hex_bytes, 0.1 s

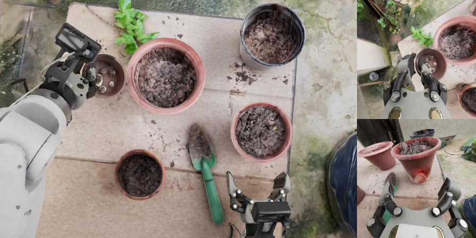R 183 826 2, -1 11 99, 99 14 -1, 119. L -167 712 210, 23 67 71, 84 23 -49, 4. Camera 891, 1 99 14, 100 -1 0

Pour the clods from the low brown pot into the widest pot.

80080080080080080000089C82F8548527EB898FFF
